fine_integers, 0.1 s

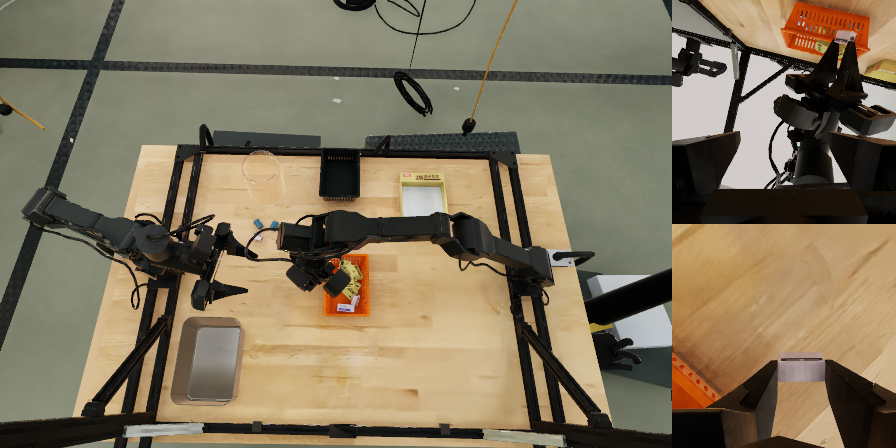R -14 100 81, -7 34 -94, 64 74 22, 24. L -57 211 200, -15 -97 -21, 96 -10 -25, 80. Camera -295 25 1009, 40 0 -92, 2 -100 0
-1351,9958,8065,-9765,-27612,-4434,2421,-5699,21109,20049,13491,14998,-13727,7980

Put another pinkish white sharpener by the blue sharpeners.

2843,14643,6286,-13244,-24870,-6233,0,-5719,21107,20059,13492,14988,-13737,7980
